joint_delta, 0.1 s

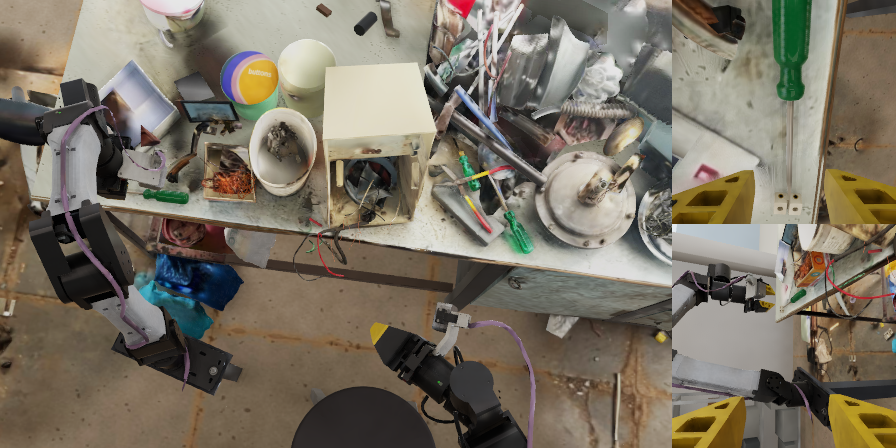R joints 50 50 30 2 -20 70, 160 -30 220, 31 90 -29, 14 -35 -93, 44. L joints 40 103 78 -66 0 112, 247 516 81, -2 -2 -100, -95 -30 2, 35. Camera 29 -7 1267, 24 10 -97, 40 -92 0

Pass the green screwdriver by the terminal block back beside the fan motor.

R500500500500500500501 L499489499495496499501
